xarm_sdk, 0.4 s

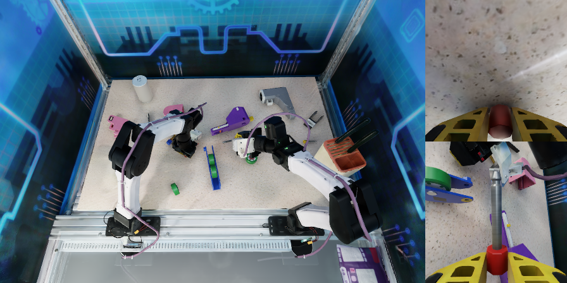R 294 -93 155, 46 72 -53, 72 6 70, 15. L 305 122 14, -6 3 -100, -49 -87 0, 17. Camera -164 -8 951, 49 1 -87, 0 -100 -2
right.set_servo_cartesian([294.0, -93.0, 154.8, 127.1, -29.3, 127.3])
right.set_gripper_position(132)
left.set_servo_cartesian([304.8, 122.0, 14.2, 179.8, 3.6, -29.5])
left.set_gripper_position(156)

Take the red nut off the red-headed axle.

right.set_servo_cartesian([293.9, -93.0, 154.7, 127.2, -29.3, 127.3])
right.set_gripper_position(0)
left.set_servo_cartesian([303.2, 123.5, 14.2, 180.1, 4.3, -29.6])
left.set_gripper_position(24)
